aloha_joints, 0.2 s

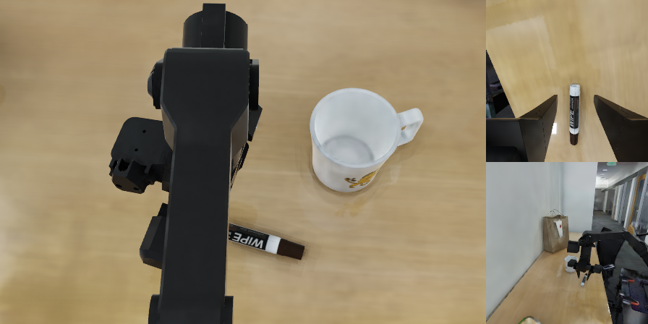R joints 15 132 125 -81 -6 -74, 433 135 62, 0 11 -99, 100 -2 0, 46. Camera 154 8 768, 43 13 -89, 28 -96 0
[0.265, 2.305, 2.174, -1.415, -0.105, -1.288, 0.53]

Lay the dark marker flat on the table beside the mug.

[0.263, 2.314, 2.236, -1.471, -0.107, -1.290, 0.58]
